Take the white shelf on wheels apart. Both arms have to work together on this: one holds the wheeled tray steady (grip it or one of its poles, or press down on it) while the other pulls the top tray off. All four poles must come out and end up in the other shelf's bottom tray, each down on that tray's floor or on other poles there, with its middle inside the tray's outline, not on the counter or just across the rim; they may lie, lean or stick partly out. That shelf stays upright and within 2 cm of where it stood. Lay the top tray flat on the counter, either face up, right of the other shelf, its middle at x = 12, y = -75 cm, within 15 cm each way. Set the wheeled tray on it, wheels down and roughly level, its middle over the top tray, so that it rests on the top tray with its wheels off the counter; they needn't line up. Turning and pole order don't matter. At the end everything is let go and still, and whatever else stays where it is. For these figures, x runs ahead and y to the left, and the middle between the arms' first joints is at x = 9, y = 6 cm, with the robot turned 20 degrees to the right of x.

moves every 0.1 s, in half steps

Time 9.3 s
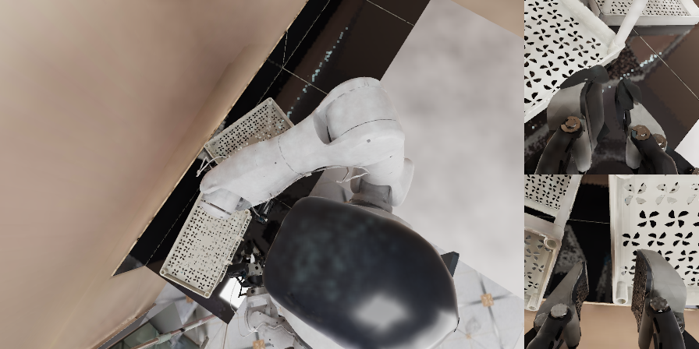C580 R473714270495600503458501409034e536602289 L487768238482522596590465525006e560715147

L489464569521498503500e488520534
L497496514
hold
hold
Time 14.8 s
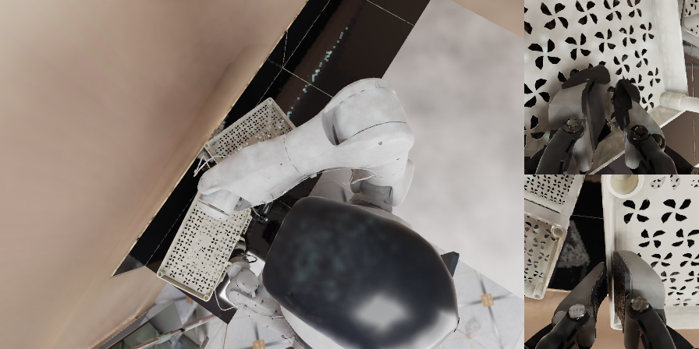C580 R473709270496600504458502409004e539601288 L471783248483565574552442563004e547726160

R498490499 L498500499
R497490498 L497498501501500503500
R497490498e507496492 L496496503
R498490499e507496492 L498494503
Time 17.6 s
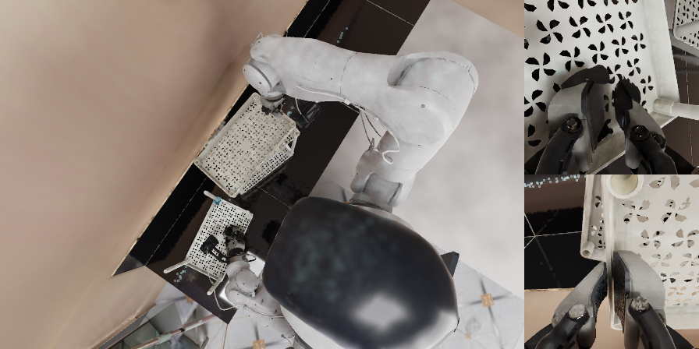C580 R513698337515599501434511426004e561596297 L469781249481563575553442562004e547726160

R667500566480522482496e553502525
R665504542478522483496e551504524
R657508522478520483496e547506522
R644510505477516485496e542506519
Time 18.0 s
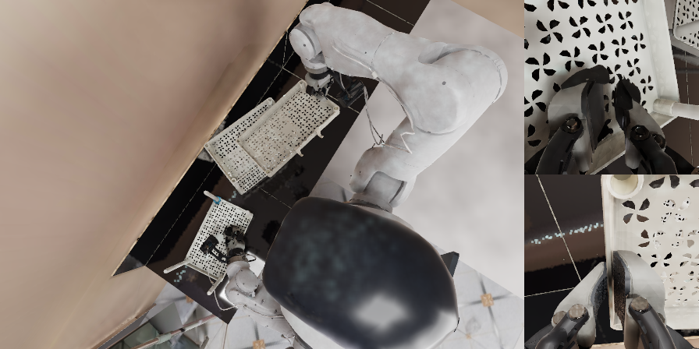C580 R546698346528595484426511433004e570597300 L469781249481563575553442562004e547726160

R623510493477514487496e537506516
R599508487480512491496e532506513
R572508486485508494496e525506509
R541508489490504497496e515504506
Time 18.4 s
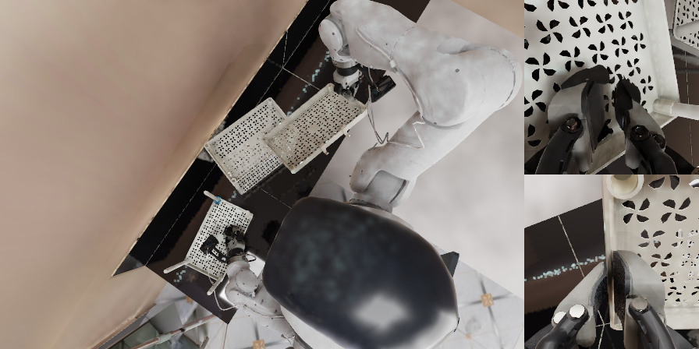C580 R565698345533590473423509437004e575598302 L469781249481563575553442562004e547726160

R514506492494502499496e508502507
R503506495
R500506496
R500506496
R500504496
R500504496
R500506496
R500506496
R500506496
R499506497
R499506497
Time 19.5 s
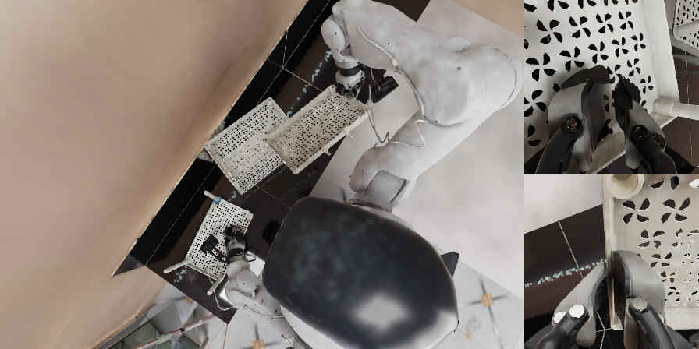C580 R566699344533590471422508438004e576598303 L469781249481563575553442562004e547726160

R501504498
R501504498
R501504498
R500506504500502504496e509504505
R500514525505510512496e522510517
R501524556509520521496e542518531
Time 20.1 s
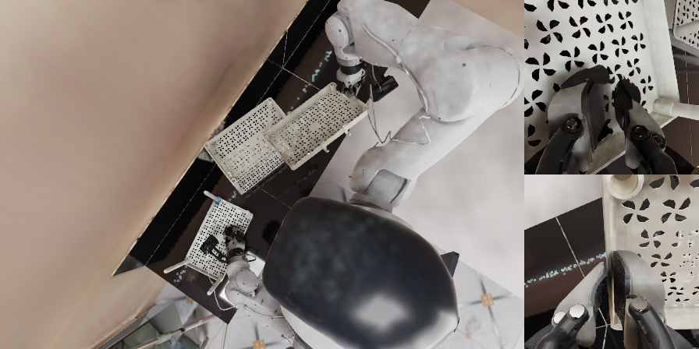C580 R566701347527592472419505442004e579600305 L469781249481563575553442562004e547726160

R506536584514532528496e560532548
R516552606516540532496e573546557
R533570617518546533496e581562564
R552592623518552529496e583580569
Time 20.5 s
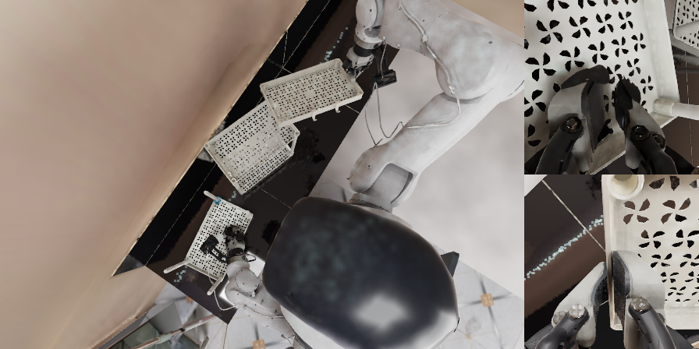C580 R571712370499598481406493468004e593610316 L469781249481563575553442562004e547726160

R568614621515554522496e577596571
R578640610512552516496e567612572
R583660593511548509496e551622568
R582672571509542500496e535626561
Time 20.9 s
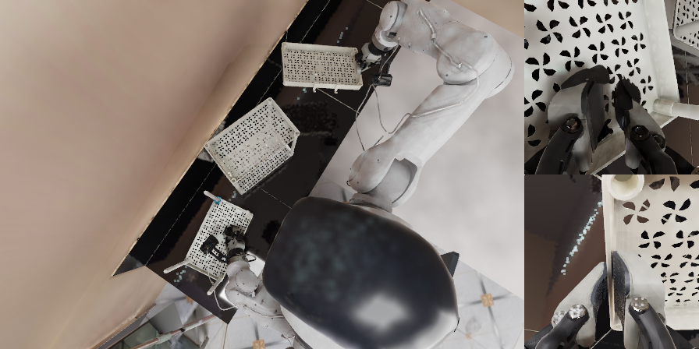C580 R588741392486599494401486502004e605632330 L469781249481563575553442562004e547726160

R574674553507536492496e518626554
R559666538507526488496e501620547
R540648527506518485496e487608539
R527626522506510485496e480594532
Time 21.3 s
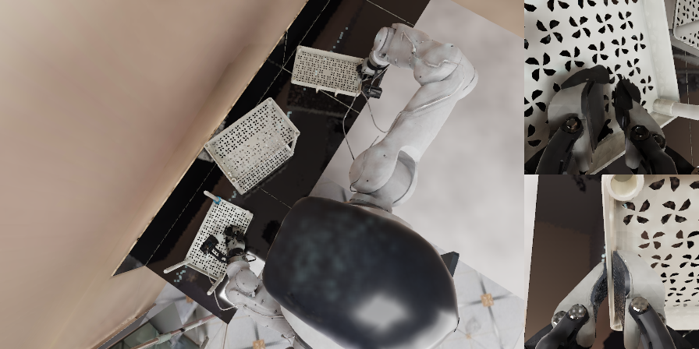C580 R600773400495600502402495519004e606654339 L469781249481563575553442562004e547726160

R515598518508504486496e476576523
R508570514506502490496e480554516
R500540509503500495496e486534508
R497516505e494514503
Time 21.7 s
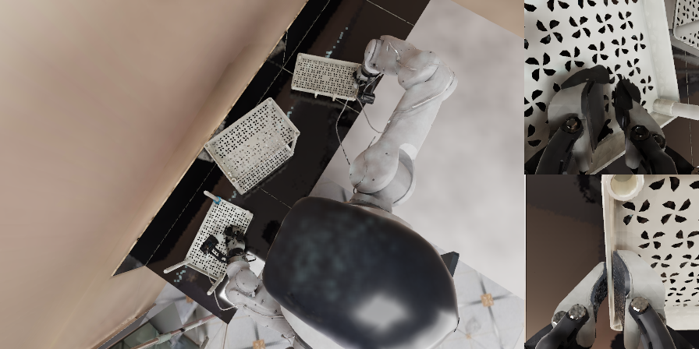C580 R602784402502600505402500520004e602664342 L469781249481563575553442562004e547726160

R496504503
hold
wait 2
R498512499
R498522499
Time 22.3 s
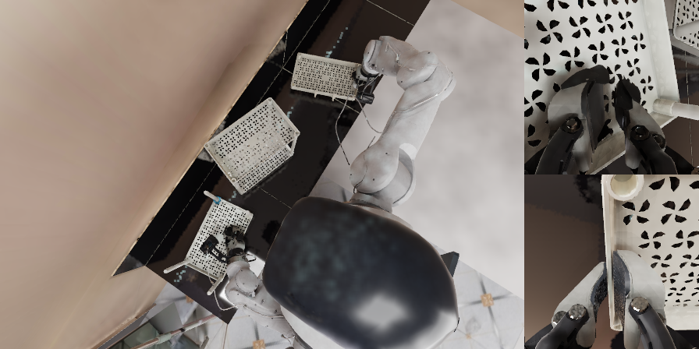C580 R602786402501600506402500520004e602665342 L469781249481563575553442562004e547726160

R501524498
R502518501
R502510501501500498516
R501506498499500497516
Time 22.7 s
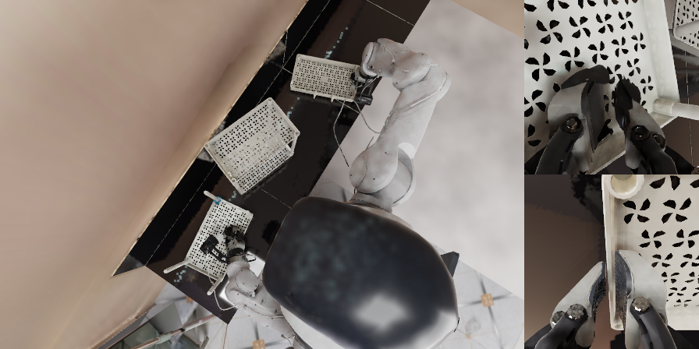C580 R602789403502600506402501520011e600668343 L469781249481563575553442562004e547726160

R502502497498500499517
R499502497499500502507
R501488498500500500521
R503476499500500500519
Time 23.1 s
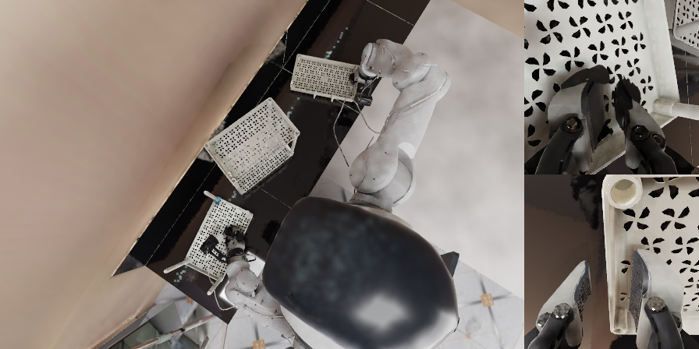C580 R601789401502600505402501520034e601667343 L469781249481563575553442562004e547726160

R503466504500502500512
R506462506
R503464504
R504466505
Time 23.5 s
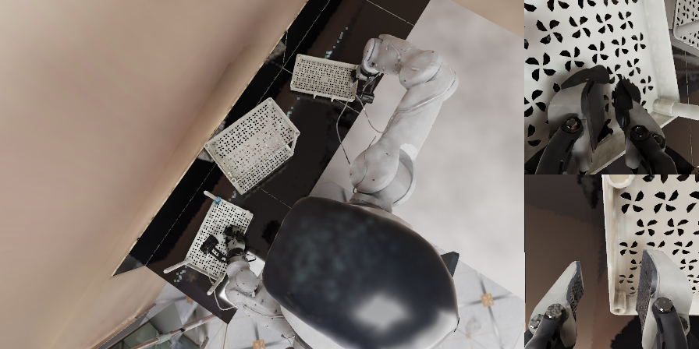C580 R601783402502600505402501521041e603664342 L469781249481563575553442562004e547726160

R505478503
R505488503
R505494503
R505494503
R505494503
R505494503
R505494503
R505494503
R505494503
R505494503
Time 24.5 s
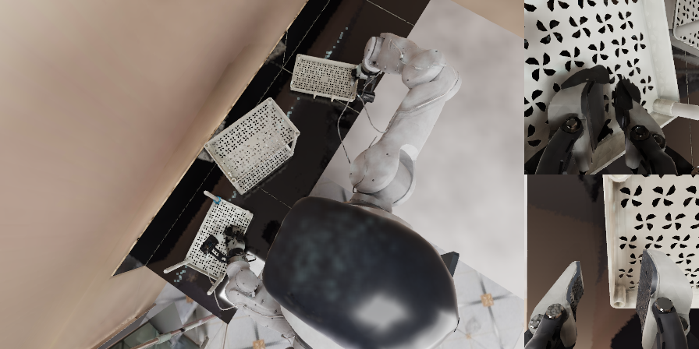C580 R601781402502600505402501521041e603662341 L469781249481563575553442562004e547726160

R505494503
R503496502
hold
hold
L505490507497502501500e502500501
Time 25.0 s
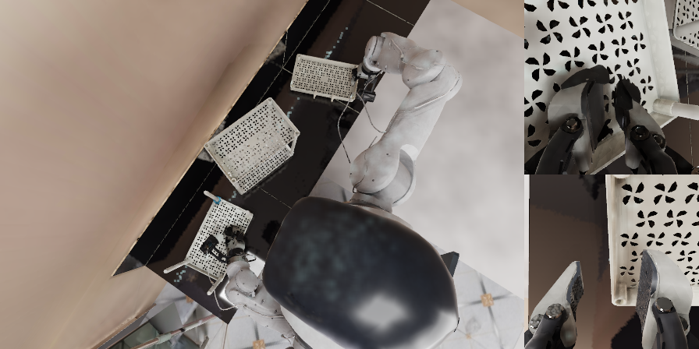C580 R601781402502600505402501521041e604662341 L469781249481564575553443562004e547726160

L516470520494506503500e504498505
L519460524493506505500e506498506
L510474515e503498502
L503492504
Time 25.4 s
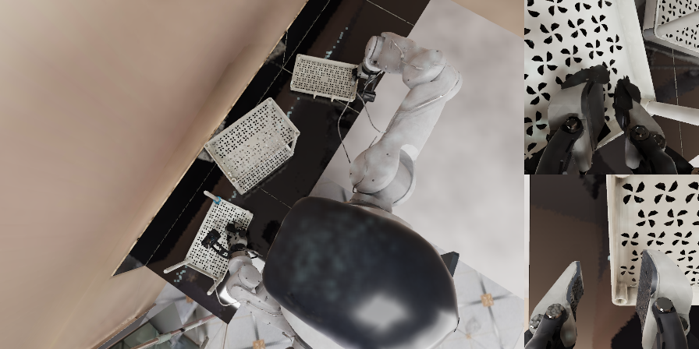C580 R602781402502600505402501521041e604662341 L472775253482566573557446563004e547726161

hold
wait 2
L503506502497502498500e493504501
L511518513488510493500e472512509
L520530522477520487500e447522521
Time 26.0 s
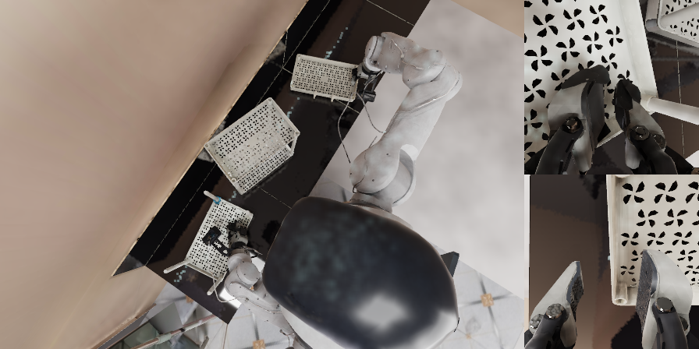C580 R602781402502600505402501521041e604662341 L474778254488572569557448564004e543728162

L520532522469524485500e427526528
L514526515466524488500e422522529
L508516507469520490500e430516527
L501506503480512495500e453508519
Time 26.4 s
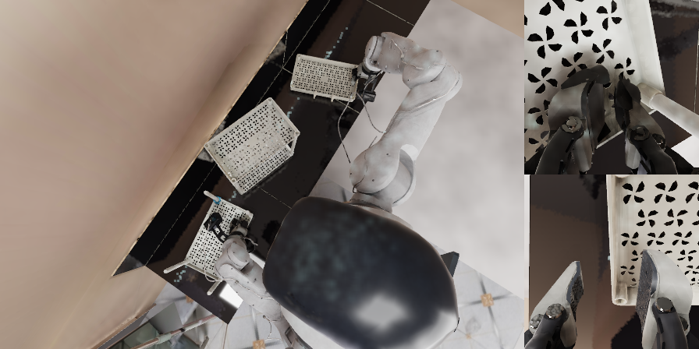C580 R602781402502600505402501521041e604662341 L477783256505585552562457565004e531731167

L497502501491506500500e480504507
hold
hold
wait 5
R486500485497496505500e501494498
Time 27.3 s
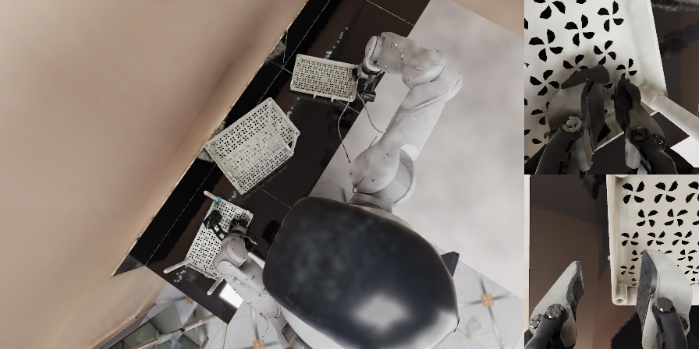C580 R602781402502600505402501521041e604662341 L477783256506587550563458565004e528732168

R448494446483486518500e504482497
R404480389466472531500e503466495
R373454342451458542500e499450493
R370426303442446546500e491440495
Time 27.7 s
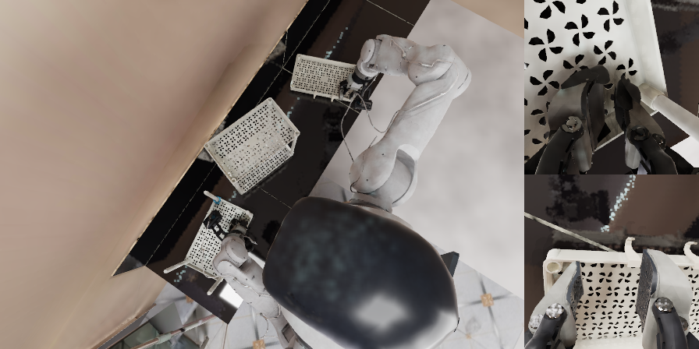C580 R579773377478594475403478500041e604654340 L477783256506587550563458565004e528732168

R385402284440438542500e480434495
R417388281441434536500e471436498
R450390302447436530500e466444499
R480408344456448521500e468458500
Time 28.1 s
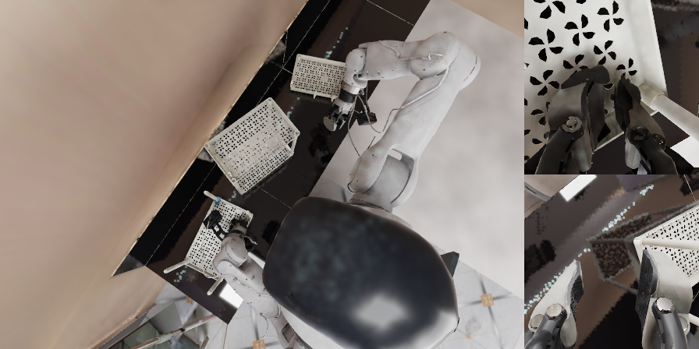C580 R563751335479569431419448473041e599642339 L477783256506587550563458565004e528732168

R497444404471466511500e477476501
R501480462489486503500e490492501
R500496491
hold
